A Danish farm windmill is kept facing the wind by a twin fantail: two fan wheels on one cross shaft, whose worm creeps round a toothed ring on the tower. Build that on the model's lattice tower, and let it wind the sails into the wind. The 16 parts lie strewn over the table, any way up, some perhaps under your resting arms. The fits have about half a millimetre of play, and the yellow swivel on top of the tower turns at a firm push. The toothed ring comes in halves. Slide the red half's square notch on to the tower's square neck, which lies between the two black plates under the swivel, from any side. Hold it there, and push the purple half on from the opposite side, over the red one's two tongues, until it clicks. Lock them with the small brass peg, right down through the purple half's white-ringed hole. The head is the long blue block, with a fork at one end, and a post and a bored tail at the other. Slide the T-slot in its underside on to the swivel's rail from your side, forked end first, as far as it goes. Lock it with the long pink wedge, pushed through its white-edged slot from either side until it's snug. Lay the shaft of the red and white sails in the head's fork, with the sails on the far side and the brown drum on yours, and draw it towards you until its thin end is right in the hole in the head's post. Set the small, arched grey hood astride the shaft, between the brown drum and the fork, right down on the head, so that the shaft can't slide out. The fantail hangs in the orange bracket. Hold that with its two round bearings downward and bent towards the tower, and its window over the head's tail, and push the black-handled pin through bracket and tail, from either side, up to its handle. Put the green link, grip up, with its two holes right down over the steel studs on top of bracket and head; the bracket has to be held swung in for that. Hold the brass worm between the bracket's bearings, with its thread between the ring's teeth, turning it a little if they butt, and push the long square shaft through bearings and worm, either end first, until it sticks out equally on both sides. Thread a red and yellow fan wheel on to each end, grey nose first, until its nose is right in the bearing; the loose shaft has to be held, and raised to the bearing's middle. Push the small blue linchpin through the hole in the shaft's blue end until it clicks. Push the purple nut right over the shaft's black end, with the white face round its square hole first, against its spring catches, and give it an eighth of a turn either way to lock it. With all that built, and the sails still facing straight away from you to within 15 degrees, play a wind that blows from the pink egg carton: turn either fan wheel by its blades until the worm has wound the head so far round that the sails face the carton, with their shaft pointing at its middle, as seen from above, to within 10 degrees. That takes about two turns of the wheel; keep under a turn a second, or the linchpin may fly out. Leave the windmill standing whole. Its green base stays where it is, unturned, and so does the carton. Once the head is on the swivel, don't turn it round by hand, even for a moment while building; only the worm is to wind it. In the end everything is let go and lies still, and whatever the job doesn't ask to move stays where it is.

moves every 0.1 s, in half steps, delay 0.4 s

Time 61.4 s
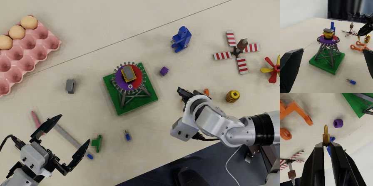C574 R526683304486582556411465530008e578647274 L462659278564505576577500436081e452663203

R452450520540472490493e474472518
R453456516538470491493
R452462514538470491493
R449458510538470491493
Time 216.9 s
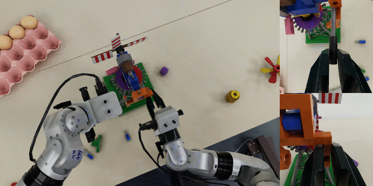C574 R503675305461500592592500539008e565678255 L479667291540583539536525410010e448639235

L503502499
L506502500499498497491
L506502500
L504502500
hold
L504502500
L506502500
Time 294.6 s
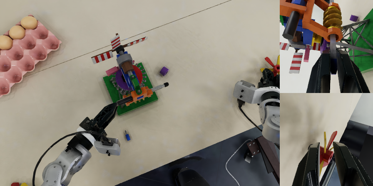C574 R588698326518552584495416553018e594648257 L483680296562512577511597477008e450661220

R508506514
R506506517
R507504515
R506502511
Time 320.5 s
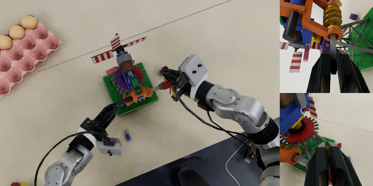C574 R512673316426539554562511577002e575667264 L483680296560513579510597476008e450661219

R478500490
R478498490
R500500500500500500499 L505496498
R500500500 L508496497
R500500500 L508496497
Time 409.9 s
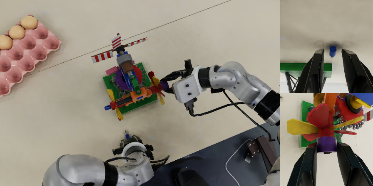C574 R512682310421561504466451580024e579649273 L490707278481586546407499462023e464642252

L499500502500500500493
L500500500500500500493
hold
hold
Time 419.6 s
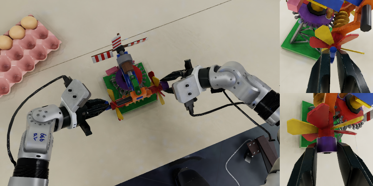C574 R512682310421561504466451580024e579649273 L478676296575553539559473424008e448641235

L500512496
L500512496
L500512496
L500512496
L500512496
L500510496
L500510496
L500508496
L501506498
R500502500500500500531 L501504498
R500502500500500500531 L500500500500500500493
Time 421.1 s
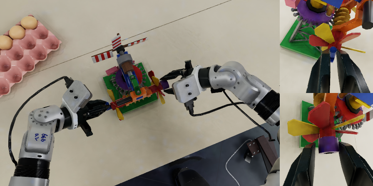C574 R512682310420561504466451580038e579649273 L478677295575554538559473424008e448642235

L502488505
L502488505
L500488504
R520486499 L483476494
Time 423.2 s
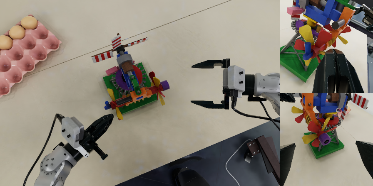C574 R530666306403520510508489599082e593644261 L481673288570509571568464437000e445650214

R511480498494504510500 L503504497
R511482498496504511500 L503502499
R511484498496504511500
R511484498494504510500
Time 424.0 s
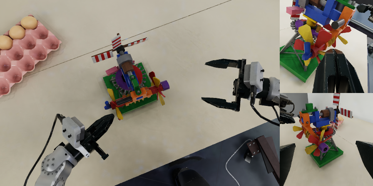C574 R534660306402507516516499599082e595642257 L482673288570509571568463437000e445651214

hold
hold
hold
hold
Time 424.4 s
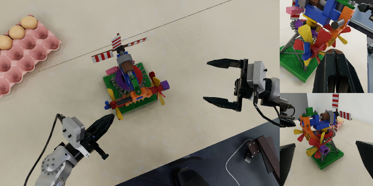C574 R535659306401505516517501599082e595642257 L482673288570509571568463437000e445651214

L503502503
L508502507
L511504511
L510502512
L508502514
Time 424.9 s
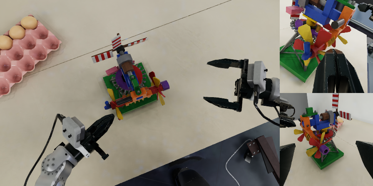C574 R535659305401505517517501599082e595641257 L482673288570509571568463437000e445651215

L508502514
L508502514
L510500514
L507504505
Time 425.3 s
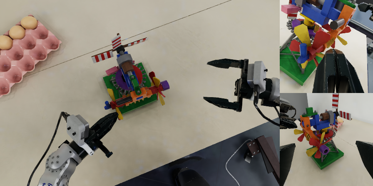C574 R535659305401505517517501599082e595641257 L484673289571508570568463437000e445652216

L503510497
L504522489
L508528486
L505534491
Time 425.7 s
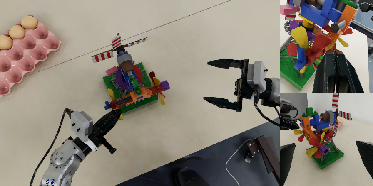C574 R535659305401505517517501599082e595641257 L486674291571509570568463437000e446653218

L500536496
L497538503
L493538506
L492536514
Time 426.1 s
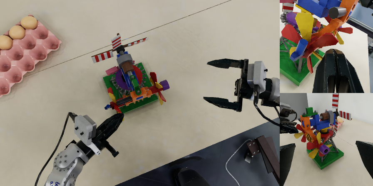C574 R535659305401505517517501599082e595641257 L488678289570509570568462437000e447655217

L489534517
L489528524
L488522525
L490514520
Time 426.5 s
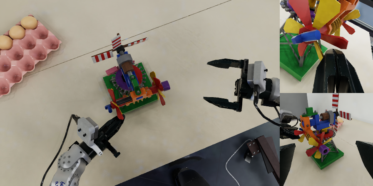C574 R535659305401505517517501599082e595641257 L488684290570508571568463437000e449659218

L488510519
L488508519
L486506520
L486506520
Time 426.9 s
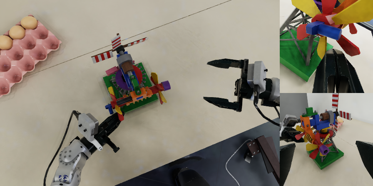C574 R535659305401505517517501599082e595641257 L487689293571508570567462436000e452663222

L485502522
L485500522499494504500
L485498518499494504500
L489496513
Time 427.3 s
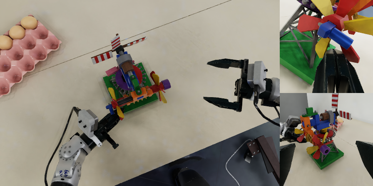C574 R535659305402505517517501599082e595641257 L487690296572507569566463435000e453663225

L492494510
L495492509
L495492509
L495492509
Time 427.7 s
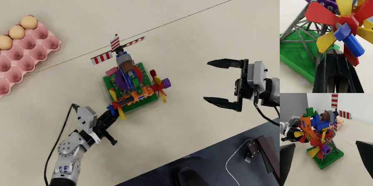C574 R535659305401505517517501599082e595641257 L486691298571510569567462436000e454663226

L495492507
L496494505
L497494503
L497496503
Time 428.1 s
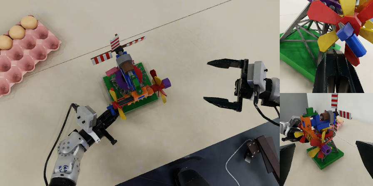C574 R535659305401505517517501599082e595641257 L485691298571510570567462437000e454663227

L497496501
hold
hold
hold
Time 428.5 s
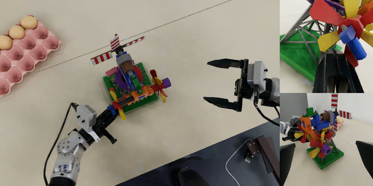C574 R535659305402505517517501599082e595641257 L485691298571510570568463437000e454663227

L499498508503500499500
L499496515
L493490525
L493486525
L494482521
L495478518
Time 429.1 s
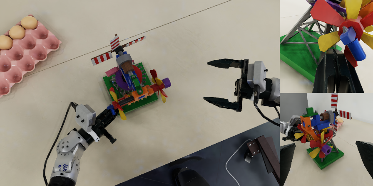C574 R535659305402505517517501599082e595641257 L485690299570509570568463437000e454663228

L501472509
L500462506
L508460497
L517462489
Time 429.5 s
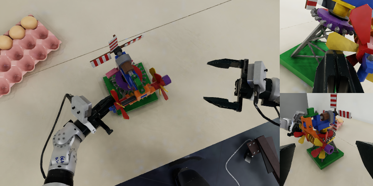C574 R535659305402505517517501599082e595641257 L482686304569509572569465437000e454661231

L525462480497504497500
L529466475
L534474466497504497500
L538482461497504497500
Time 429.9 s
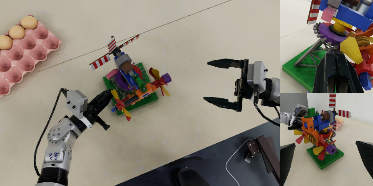C574 R535659305402505517517501599082e595641257 L481679306568509572570465438000e452658231

L544490459
L545494460
L545504460
L545510460
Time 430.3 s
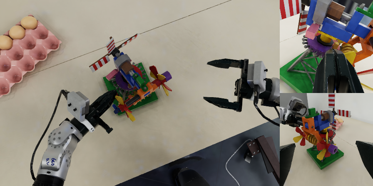C574 R535659305401505517517501599082e595641257 L484673302568508573570465438000e449655226

L544522463497502501500
L543532465
L539542470
L540548475497504501500
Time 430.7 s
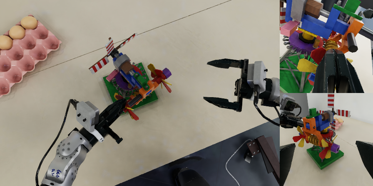C574 R535659305401505517517501599082e595641257 L490671296568507573570464438000e447655222

L532554482
L527558487495504502500
L515560495494504504500
L509566499492502503500
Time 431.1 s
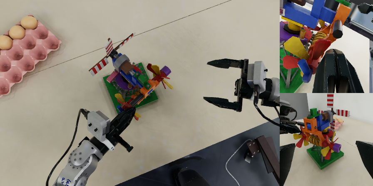C574 R535659305401505517517501599082e595641257 L496674292567507574570464439000e448657219

L497560507494500504500
L491554512
L485544516
L487534518497500501500
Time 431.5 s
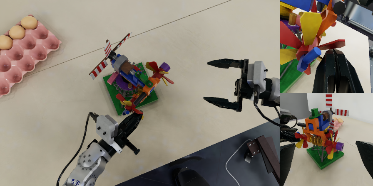C574 R535659305401505517517501599082e595641257 L499681292569506573569463438000e451662220

L479526522497494503500
L471518525497490503500
L466504528497486503500
L463494529497484501500
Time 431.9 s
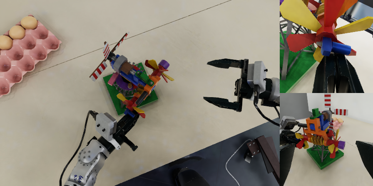C574 R535659305401505517517501599082e595641257 L498687294568507573569463438000e454665222

L461480530499480502500
L461468530501480503500
L479460516502486501500
L499462504499492497500
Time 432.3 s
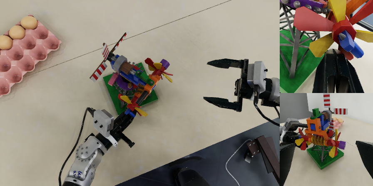C574 R535659305401505517517501599082e595641257 L495690297568508573570462439000e455666224

L507458498499492497500
L514456497501492498500
L525456490501494498500
L533460487498494499500
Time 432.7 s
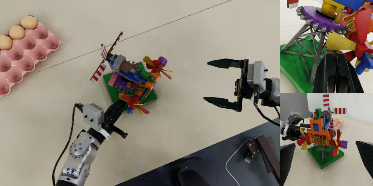C574 R535659305401505517517501599082e595641257 L488685302557509582578464449000e453663224

L541468482498494499500
L546476479498494499500
L551486479498494499500
L555494478497494501500
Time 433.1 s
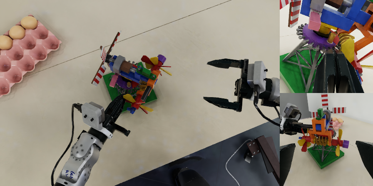C574 R535659305401505517517501599082e595641257 L489676302551508586582464455000e451661223

L562506479497496503500
L557516479497496503500
L543518482
L534522485499498504500
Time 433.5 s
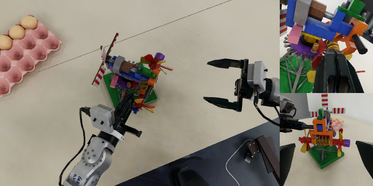C574 R535659305401505517517501599082e595641257 L494671300544507589584463461000e451661223

L533524487
L533524487497500503500
L528522489
L523522490497500503500
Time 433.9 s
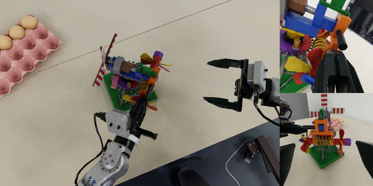C574 R535659305401505517517501599082e595641257 L501671299540508591586463465000e454664224

L523524490
L523526490499500504500
L523526490
L519522490
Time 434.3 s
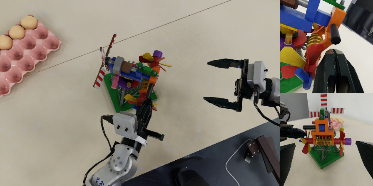C574 R535659305401505517517501599082e595641257 L505672298538508592587463468000e456667225

L514516490
L512514490
L512514490
L512514490
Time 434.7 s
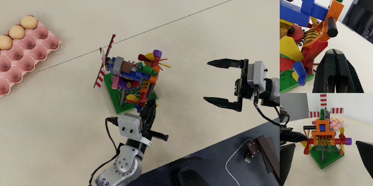C574 R535659305401505517517501599082e595641257 L507674298536507593588463469000e458669225

L512514490
L512510492
L508506495
L506502496
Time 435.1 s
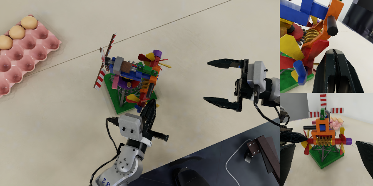C574 R535659305401505517517501599082e595641257 L507675298536508593588463469000e459669225

L503500497
hold
hold
hold
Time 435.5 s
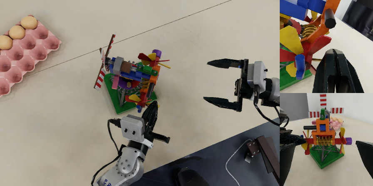C574 R535659305401505517517501599082e595641257 L508676297537509593588464468000e459670225

hold
L491498479
L482496459
L461484451504502501500
L449470455511504504500
L453468467512504502500
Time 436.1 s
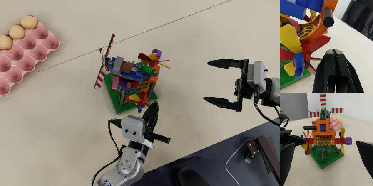C574 R535659305401505517517501599082e595641257 L508676296538509592587464468000e457669223

L448464484516508504540
L436460499516512508540
L422464507515512510540
L421466504515512510540
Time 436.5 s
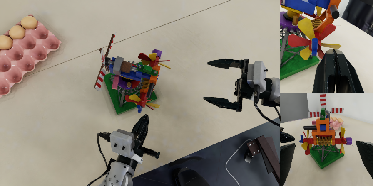C574 R535659305401505517517501599082e595641257 L501675288539510592588467466000e452664216

L418464501515512512537
L417466498514512514522
L417464494514512514507
L418466490512512513500
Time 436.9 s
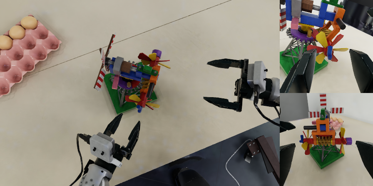C574 R535659305401505517517501599082e595641257 L491670286547505588586476456052e447655210

L423468488510510512500
L438472494509506510500
L449474493507504509500
L453476493507502509500
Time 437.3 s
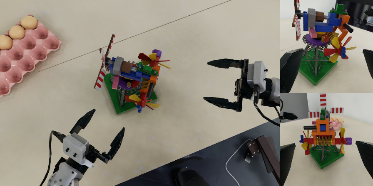C574 R535659305401505517517501599082e595641257 L479666284555504583583486445081e444646207

L457476494508502507500
L463478496506500507500
L465480497506500507500
L467480498506498507500
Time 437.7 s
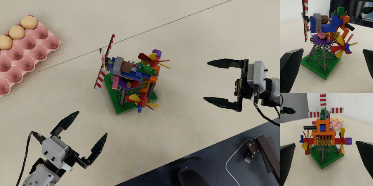C574 R535659305401505517517501599082e595641257 L470663281562505578579493439081e444641205

L468482499505498504500
L468482499505498504500
L470482499505498504500
L473482503505496504500
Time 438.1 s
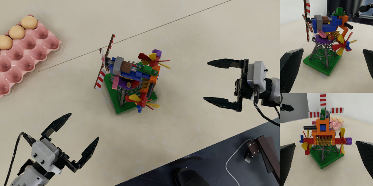C574 R535659305401505517517501599082e595641257 L466662279565506576576496435081e444639204

L479484505505494504500
L483486506505494504500
L483486506505494504500
L483486506505494504500
